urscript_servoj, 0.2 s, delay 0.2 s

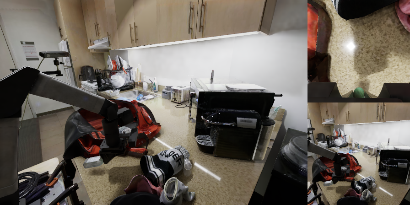R joints 2 106 71 -53 -1 44, 303 46 59, 3 1 -100, -67 -75 -3, 22. Camera 161 -434 471, 63 70 -33, 74 -67 -3
servoj([0.0427, 1.8491, 1.2424, -0.9319, -0.0109, 0.7721])
rq_move(178)

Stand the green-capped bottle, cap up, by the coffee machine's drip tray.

servoj([0.0464, 1.7347, 1.3438, -0.9712, 0.1702, 0.6625])
rq_move(213)
